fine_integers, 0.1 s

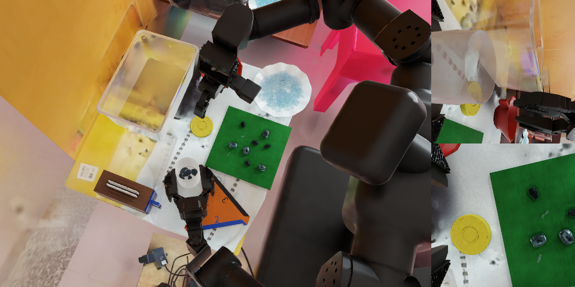R 436 -185 91, 7 12 -99, 21 97 13, 70. L 442 7 40, 45 -87 -21, -89 -46 0, 71. Camera 252 300 1317, 10 -29 -95, -95 -32 0
43625,-18543,9077,3352,30631,2001,7004,44170,670,4007,17410,-10620,14094,7094

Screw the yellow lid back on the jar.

44381,-15908,8582,2196,31147,819,8219,44171,673,4009,17418,-10629,14082,2925
